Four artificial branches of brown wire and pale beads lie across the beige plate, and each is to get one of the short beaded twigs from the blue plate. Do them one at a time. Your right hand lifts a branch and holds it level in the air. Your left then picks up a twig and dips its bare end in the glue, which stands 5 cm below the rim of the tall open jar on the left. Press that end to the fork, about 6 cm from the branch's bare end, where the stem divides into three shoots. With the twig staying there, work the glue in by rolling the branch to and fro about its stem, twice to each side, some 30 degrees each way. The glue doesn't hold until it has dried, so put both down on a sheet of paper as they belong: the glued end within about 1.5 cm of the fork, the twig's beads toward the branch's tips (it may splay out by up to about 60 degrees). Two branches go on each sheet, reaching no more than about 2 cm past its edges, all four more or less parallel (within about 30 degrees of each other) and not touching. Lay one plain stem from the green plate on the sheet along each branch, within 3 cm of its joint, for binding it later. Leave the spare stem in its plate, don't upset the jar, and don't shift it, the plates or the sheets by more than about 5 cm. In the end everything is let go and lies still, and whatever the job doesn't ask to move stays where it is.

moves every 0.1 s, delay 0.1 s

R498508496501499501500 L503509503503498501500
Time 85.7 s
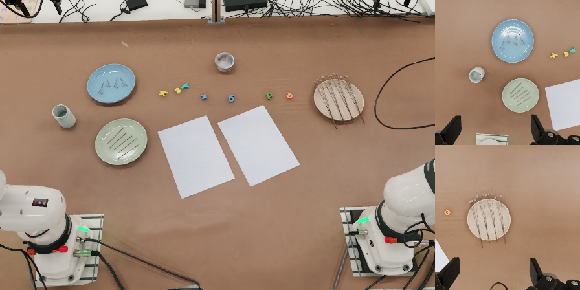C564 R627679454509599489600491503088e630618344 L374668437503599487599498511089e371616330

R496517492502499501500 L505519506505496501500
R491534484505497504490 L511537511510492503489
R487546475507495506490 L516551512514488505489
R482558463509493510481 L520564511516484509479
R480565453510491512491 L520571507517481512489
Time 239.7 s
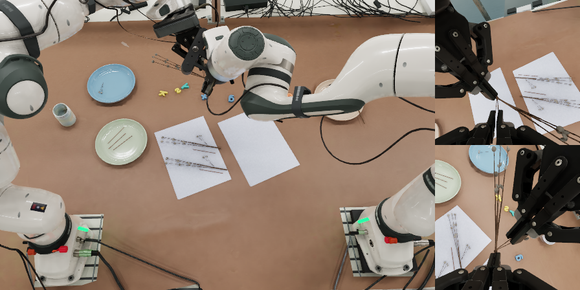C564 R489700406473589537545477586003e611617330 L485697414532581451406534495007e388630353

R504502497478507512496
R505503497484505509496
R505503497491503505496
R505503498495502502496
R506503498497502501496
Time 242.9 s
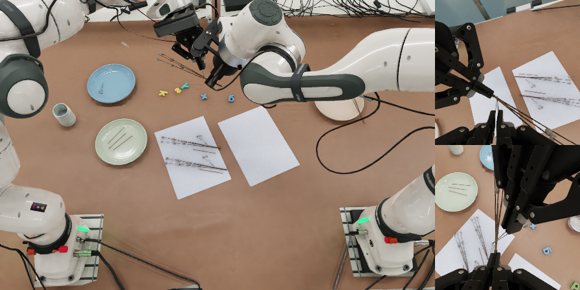C564 R490701405465591521553500585003e613617331 L485697414532581452406534496007e388630354

hold
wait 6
R511505498501498500496 L507507500498497500494
R522510497501497500496 L514514500497493500494
R535522496502495500496 L525526503497489500494
R547532495503494501496 L533538506498486500494
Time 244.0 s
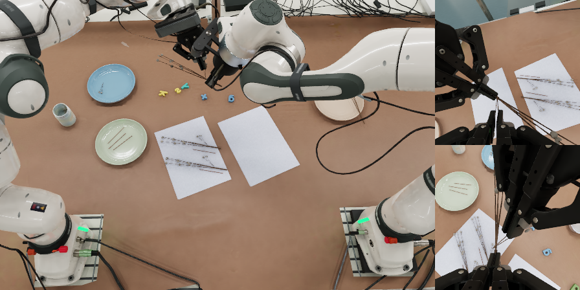C564 R491703405464591520549500587003e613617330 L488697414534580451407534490007e389631354

R556541494503493501496 L542551505498484500494
R561546492503492501496 L547560504498482500494
R564550492503491500496 L550565503498481501494
R565552492503491500496 L550566502498481501494
R563558494502491499496 L549566501497482501494
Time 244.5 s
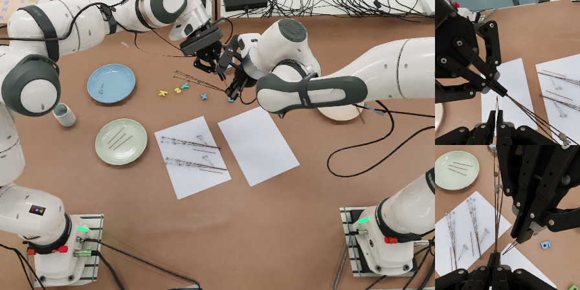C564 R508722406460590516538500593003e616616329 L505717416545579457411533468007e394637358

R560563496500491499496 L548565501497482501494
R560563496500491498496 L551563504497481500494
R558562497500490498496 L555561507497481499494
R558562498501490499496 L555562506498481499494
R558562498501490499496 L555562506498482499494
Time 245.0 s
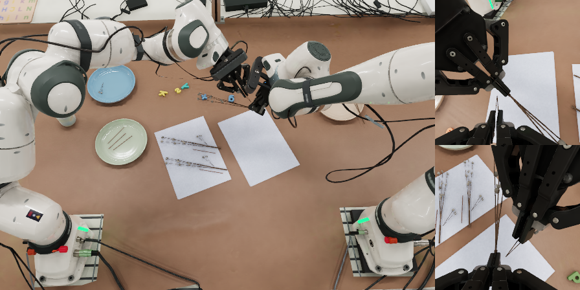C564 R528745406459591509524501597003e616617333 L524740416554577465422530446007e404648363

R552562497501491499496 L550563505498484500494
R546562496500492498496 L546564505498486501494
R533556498500495499496 L531562502499492503494
R522551500501497499496 L518559500499497505494
R514542498 L507552499499500506494
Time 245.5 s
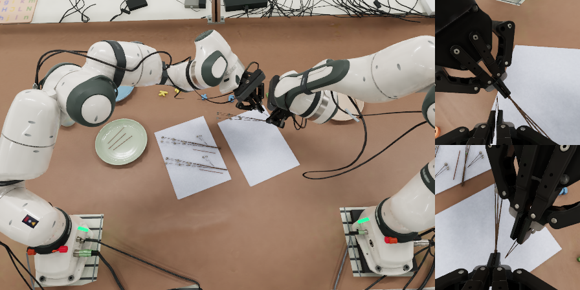C564 R544767406459591505514501599003e612621343 L538763413556577469430525433007e414662366

R509537497 L501546499499501506494
R507527496500500499496 L498536499500502505494
R507521496 L497529499500503505494
R505515497 L497522501501503504494
R504511498 L498519502502502504494
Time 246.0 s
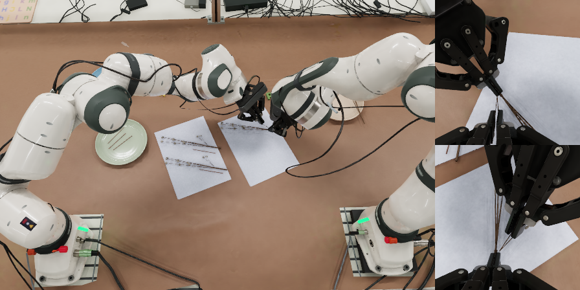C564 R546779404459591504512501599003e608626352 L538776411553578466429518432007e419671367

R503509499 L499517503503502504494
R503508500 L499516503503502504494
R504506500 L499513503503502503494
R504503500 L499510504503502503494
R504501499 L498508505503502503494
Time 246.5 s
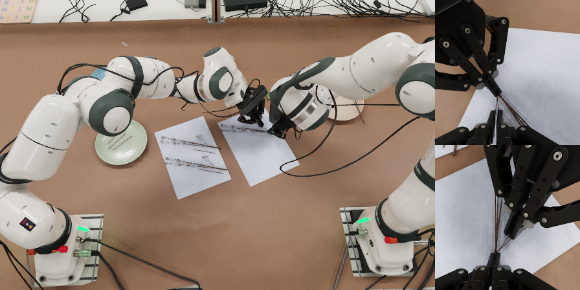C564 R546782404459591504512501599003e607628355 L539779411552578465429517432007e420674367

R504500499 L498507505503502503494
R505500498 L498506505504502502494
R505499499 L498506504504503502494
R505500498 L499506503503502502494
R504500498 L500504502
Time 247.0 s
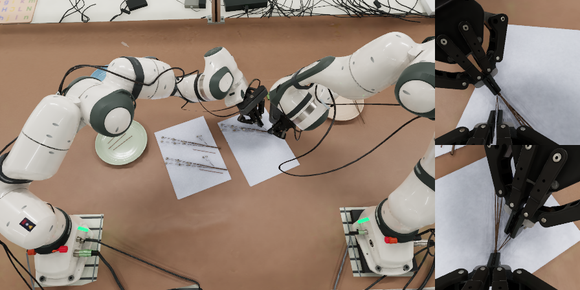C564 R546782405459591505513500599003e607629355 L538780411550580466428517433007e420675367

R504500497 L500503501
R503500497
R502500497
R502500497
R502499498
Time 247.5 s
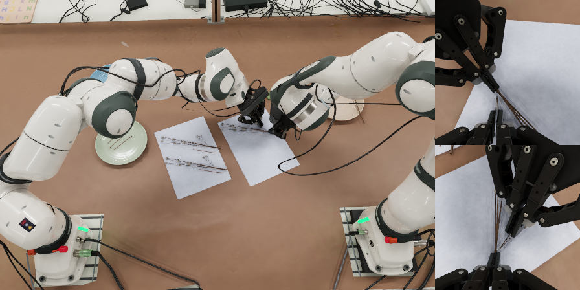C564 R547782405459591505514500599003e608629356 L538781412549580467427517434007e421676366

R502499498
R501499499
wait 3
R500498500
R500498500
R500498500
R500498500
R500498500
R500498500
R499498501
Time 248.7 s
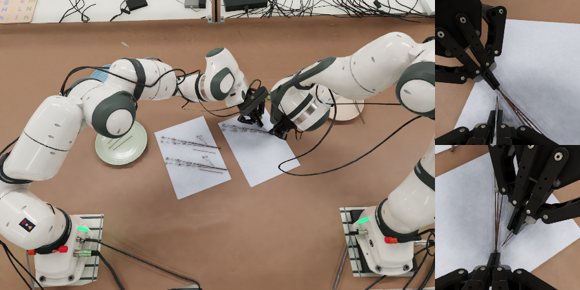C564 R548782404460591505513501599003e608628355 L538781412549580466427517434007e421676367

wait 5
L500499497
L499499495
L499499495
L499499495
R499501500500500500514 L499499496500500500514
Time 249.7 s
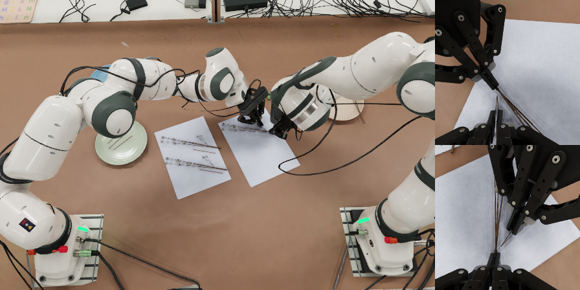C564 R547782404460591505513500599003e608628355 L538781412549580466427517434007e421676367

R500501500500500500511 L499499497500500500509
R500500500500500500511 L499498498500500500509
L499498499
R501493500 L498490500
R501486500500499499500 L498482501
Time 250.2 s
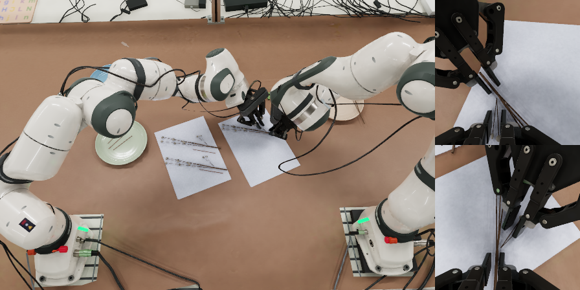C564 R547782404460591505513500599014e608627353 L538781411549580466427517434016e420674366

R504468501499499496500 L494465502501499500500
R507452500498499494500 L490451503501498501500
R518446503498506492500 L474452501503493503500
R530445507499512491500 L459458498504488506500
R542457513500521491500 L438474494506482509500
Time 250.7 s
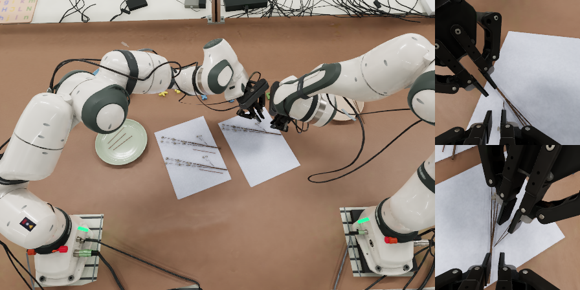C564 R550769408468595506515499599014e612622345 L535767413550582471430518431016e417662363

R549471519500527492500 L423487490507477512500
R550484522500530493500 L412496488508473514500
R547491524500532494500 L408498487508472515500
R542493524501533495500 L409496487507471516500
R538492525503533496500 L413493488506471516500
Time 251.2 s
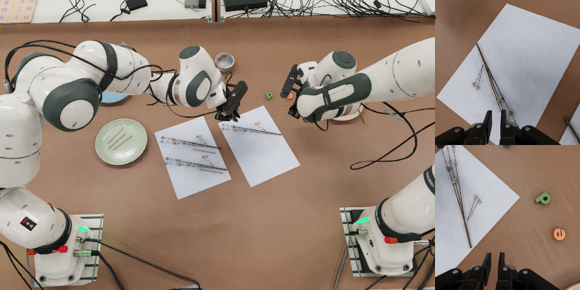C564 R567761417482597516549495587014e620617337 L507766410540591492451514414016e408640352

R536491523504533498505 L417490489505471516500
R535490522505534499505 L420490490505472516500
R536490520506534499505 L422490490504472516500
R537490519506533499500 L424491491503472516500
R540490518506533500500 L425491491502472515500
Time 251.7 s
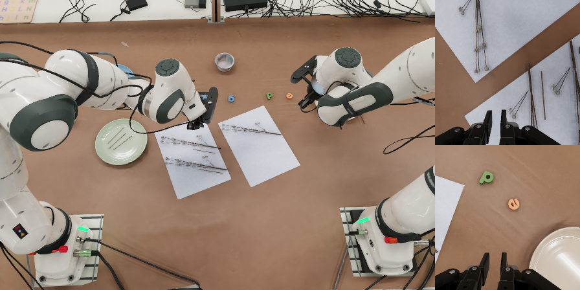C564 R581759425496597526580488558020e623616337 L475766405518598506484509402016e403626337

R543491516506533500500 L426491491500472515500
R550491514506533499500 L426490491498472515500
R556491512506533499500 L426489492497472515500
R565491507507531500500 L427488493496472515500
R574492503508529502500 L428488493495472514500
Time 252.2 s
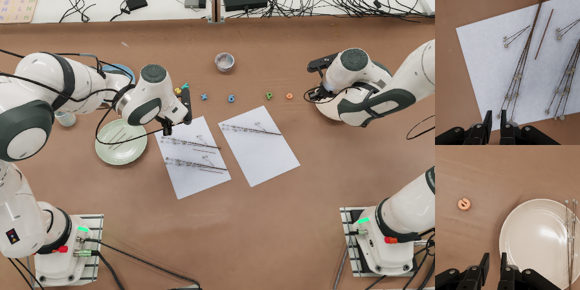C564 R597758430508594532597485520020e628616335 L444767399494600504520505402016e395620330

R580495493508520505505 L429488494494472513500
R582496486507512507505 L429489495493472513500
R576502479506501510505 L429492497492472512500
R571507475504494512500 L429495498492472512500
R554516475502490511500 L441508501493477509500
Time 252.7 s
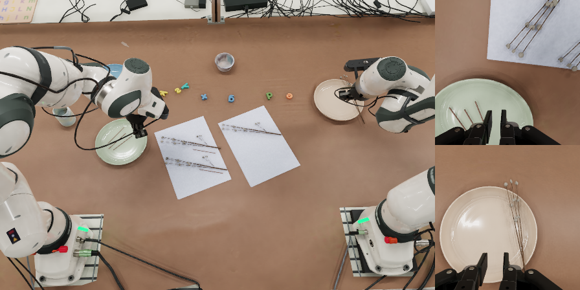C564 R626759426505592538600492504025e636615333 L415767393478597487554500416016e389618329

R541523476501487508500 L453521502494481507500
R523526484500489505500 L473532505496487505500
R512526491499491503500 L488541507498491503500
R507520499499494501500 L500540512500495502500e531522531
R506513503500496500500 L506536514
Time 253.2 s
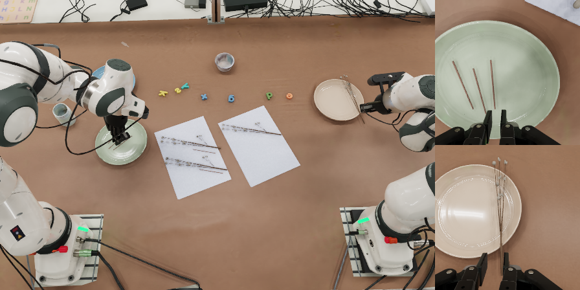C564 R635766417493592538599501515025e640616337 L400775389475594477567499426016e389620334

R508506507501497499500 L509524515
R509502509 L510513517
R508501510 L511505519
R507501509 L512502519
R505502508 L512502518
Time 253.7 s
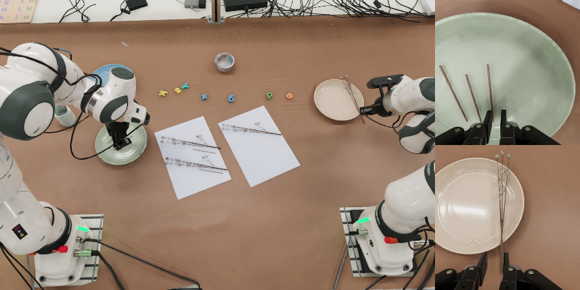C564 R636766418493592538598500518025e639617340 L400780389475594476568500427016e394623338

R503502506 L510502516
R502502504 L506504512
R501502502 L503504506
L500503502
hold
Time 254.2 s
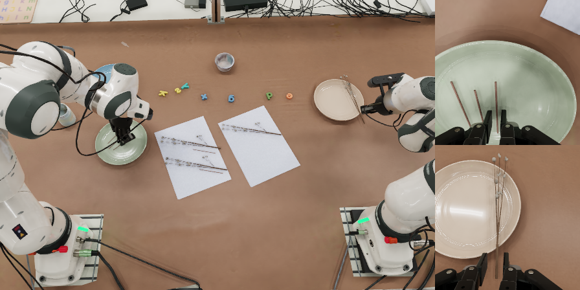C564 R637767419493592538598500518025e639618342 L402782394475594477569501428016e395624340

L499498498
L500497498
L500497498
L500497498
L500497498
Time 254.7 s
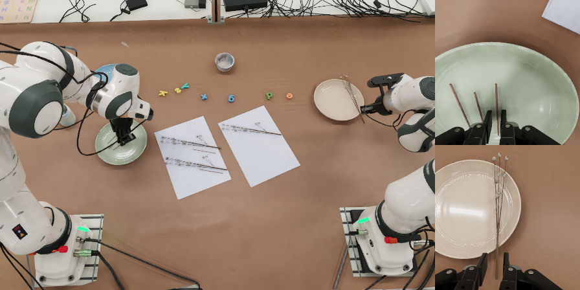C564 R637767419493592538598500518025e639618343 L402782394475594477568501427016e396625341

L500497498
L500497498
L500497498
L500497498
L500497498
L500497498
L500497498
L500497499
L499498499
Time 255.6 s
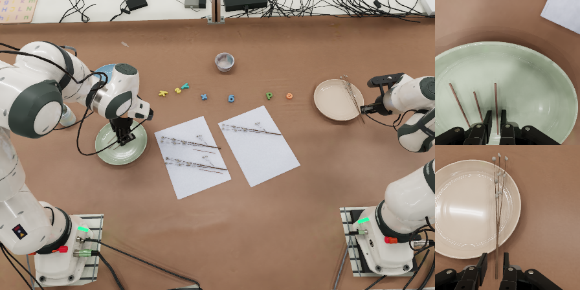C564 R637767419493592538598500518025e639618343 L402781394475594477568500427016e396625340

L499499498
L498500498
L498500499
L499500500
hold
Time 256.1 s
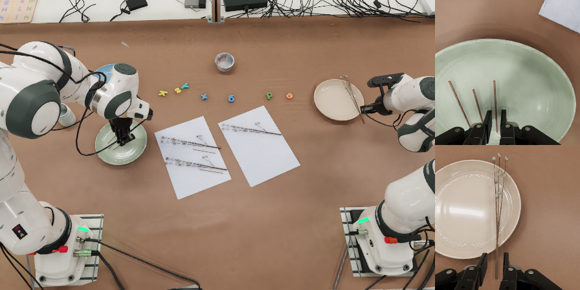C564 R637767419493592538598500518025e639618342 L402781393476594477569500427016e395624340

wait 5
L500502501
L500504502
L501505503
L501506503
L501508503
L502509504
L502511504
L502512504
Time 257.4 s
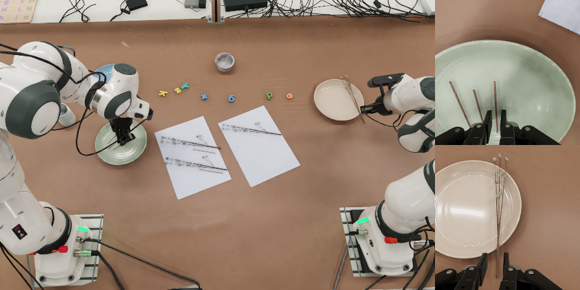C564 R637767419493592538598500518025e639618342 L403781393476594477568500427016e395624340

L502513504
L502515504
L502516504499500500500
L502517505
L503518505
L503519506
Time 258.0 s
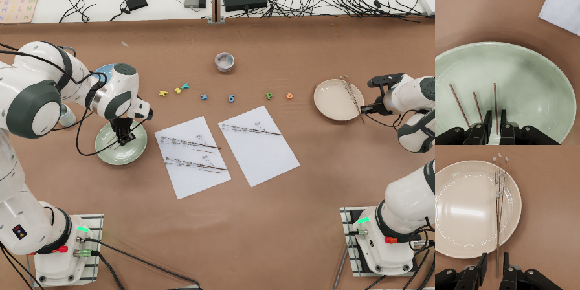C564 R637767419493592538598500518025e639618342 L403782394476594477568500427016e396624340

L503517506499500500485
L503517506499500500485
L503517506499500501485
L502515506e511511513
L502515506
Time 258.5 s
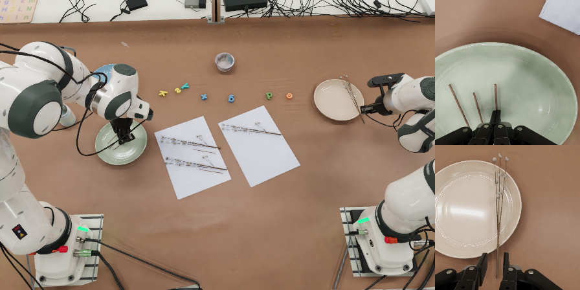C564 R637767419493592538598500518025e639618342 L403782394476594477568500427001e395624340

L502514506
L502506506
L502498506
L503478506
L504459506499499501499
L515448505499494501499
L524444505500489501499
L541457505501480501499
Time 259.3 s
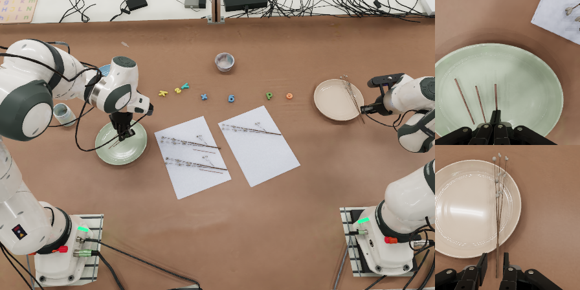C564 R637767419493592538598500518025e639618342 L406771394478594475570497429001e393622336

L556474504501473502499
L568491503500468502499
L575503503499466503499
L577509505498465504499
L577514508498465505499
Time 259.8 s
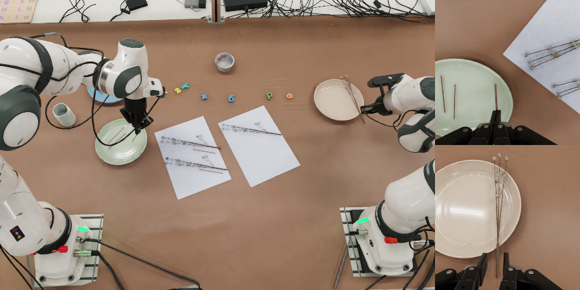C564 R637767419493592538598500518025e639618342 L428761394491595470591496459001e392620333

L577516510497465505499
L578517510497464504499
L579516509497464504499
L579516509497464504499
L579515508497464504499
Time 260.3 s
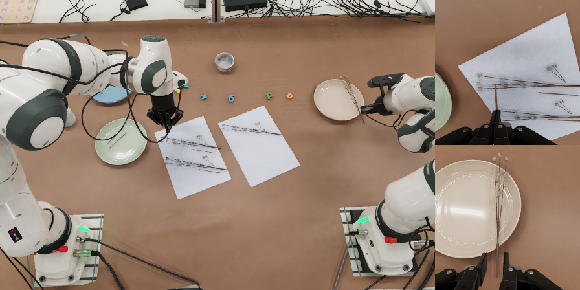C564 R637767419493592538598500518025e639618342 L456762395504595468600497501001e402626337

L580515508497464503499e533528519
L581516508498464503499e532529517
L581517509498464502499
L581518509498464502499
L581519510498463502499
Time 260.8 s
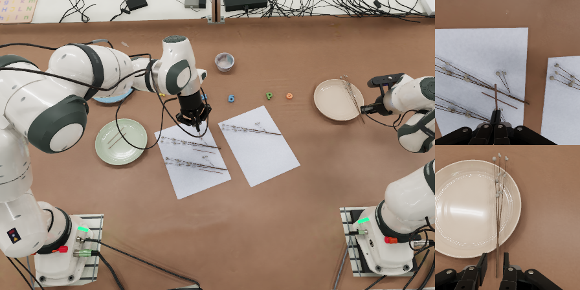C564 R637767419493592538598500518025e639618342 L483761396517594471590497543001e410631338

L582519509498463502499
L584520508498463501499
L584520507497464501499
L584521508497464501499
L584521508497464501499
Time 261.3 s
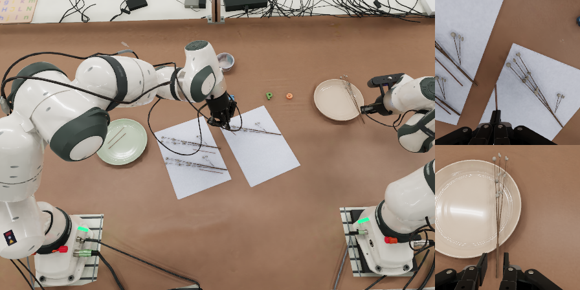C564 R637767419493592538598500518025e639618342 L511761398527594480563498577001e420639338

L583522509498464501499
L581524510498464501499
L578526510498465501499
L566536510498471501499
L554546510499477500499
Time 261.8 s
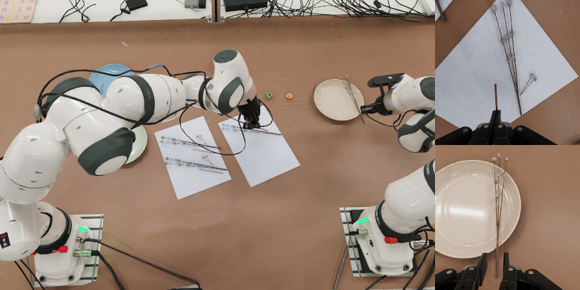C564 R637767419493592538598500518025e639618342 L537762399533594492527499596001e431649336

L536550510499485500499
L522549510499490500499
L513538509498493501499
L509527507498495500499
L508519506498496500499
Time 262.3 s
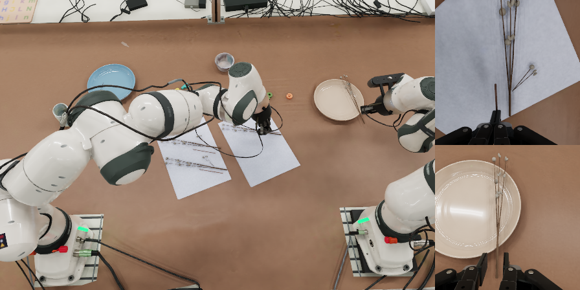C564 R637767419493592538598500518025e639618342 L544771400533594496517498599001e437659336

L506517504498496500499
L505518504498496500499
L504519503498496501499
L504519503498497501499
L504515503
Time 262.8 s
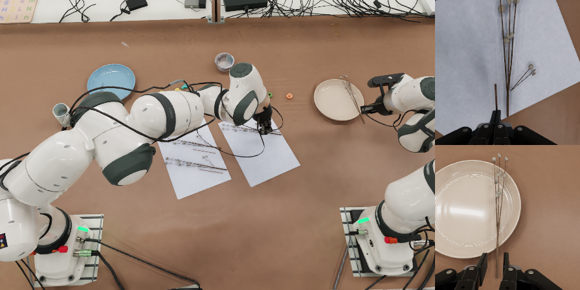C564 R637767419493592538598500518025e639618342 L545773401534594496514499599001e438662336

L503510502
L502504501
L500498499
L499495498
L498495497
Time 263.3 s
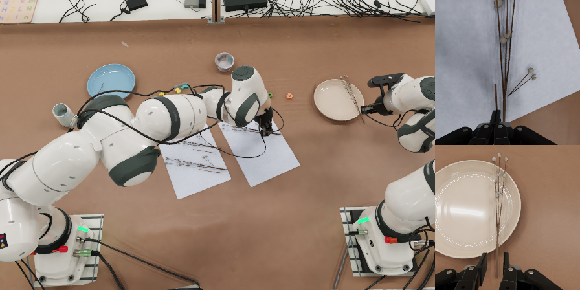C564 R637767419493592538598500518025e639618342 L546776402534594496513499599001e440666337

L497496497
L496497497
L496497498
L496497498
L496497498
L497498498
L496499498
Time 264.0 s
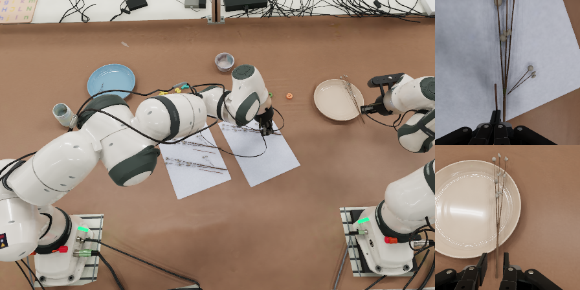C564 R637767419493592538598500518025e639618342 L547776402534594495514500599001e439665337

L496500498
L497501498
L498500498
hold
hold
